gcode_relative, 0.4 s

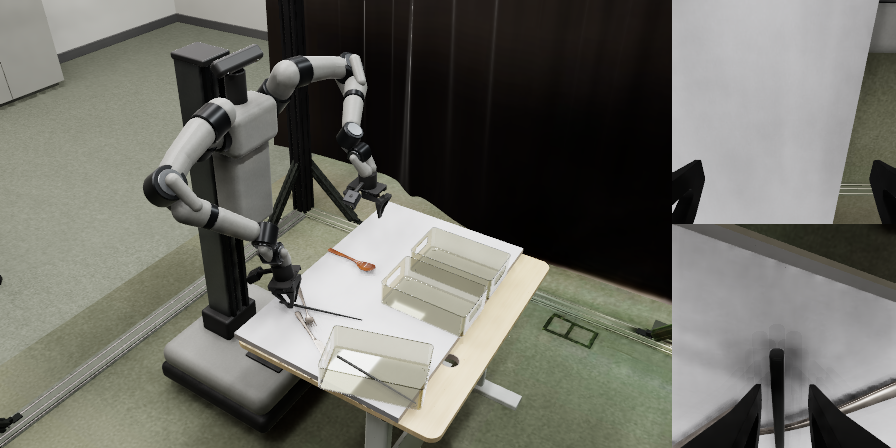R 290 -193 19, 18 5 -98, -29 96 0, 26. L 314 178 128, 1 1 -100, -100 1 -1, 89. Camera 1153 -1301 1239, -45 69 -56, 84 54 0

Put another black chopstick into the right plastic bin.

T1 G91 G1 X0.7 Y-1.2 Z-2.7 A0.0 B-0.1 C0.2 S0.0
